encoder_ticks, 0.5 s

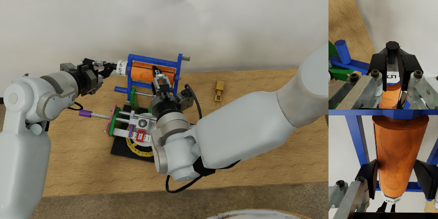R joints 46 83 -107 105 -96 35 -69, 579 45 445, 92 18 -35, -37 10 -92, 48. L joints 29 -61 -21 -99 -139 8 -66, 613 164 447, 63 -46 -62, 63 -17 76, 16. Camera 129 45 1214, 41 -3 -91, -6 -100 0
2567,2992,833,3241,951,2450,1258,48,2376,1349,1814,921,469,2135,1301,16

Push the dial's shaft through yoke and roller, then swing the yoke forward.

2567,2992,833,3241,951,2450,1258,61,2375,1346,1817,919,471,2133,1300,0
